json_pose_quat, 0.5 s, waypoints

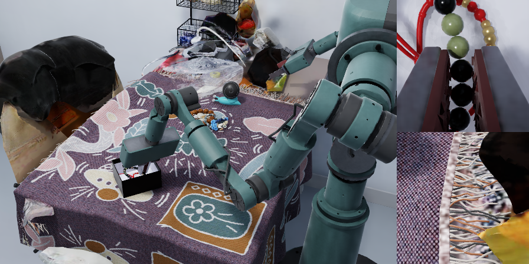R 316 -422 124, 77 -1 -63, -2 -100 -2, 86. L 538 177 45, 34 -15 -93, -58 -81 -8, 6. Camera -2 1049 876, 32 -76 -57, -92 -39 0
{"right": {"position": [0.316, -0.422, 0.124], "rotation": [0.001, -0.904, 0.015, -0.428], "gripper": 0.086}, "left": {"position": [0.538, 0.177, 0.045], "rotation": [0.019, 0.933, -0.306, 0.190], "gripper": 0.006}}

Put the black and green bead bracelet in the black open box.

{"right": {"position": [0.315, -0.424, 0.122]}, "left": {"position": [0.537, 0.177, 0.033], "rotation": [0.019, 0.933, -0.306, 0.188], "gripper": 0.021}}
